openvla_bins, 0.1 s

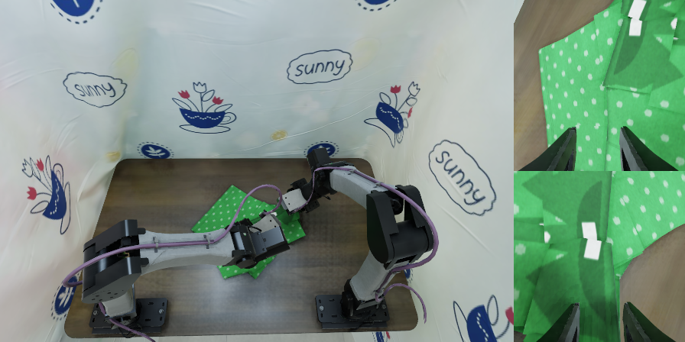R 105 111 898, -57 44 70, -46 -87 17, 29. L -28 176 811, -3 -11 99, 61 79 10, 29. Camera 880, 3 -56 -83

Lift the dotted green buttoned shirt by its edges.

128 128 128 128 128 128 84 128 128 128 128 128 128 85
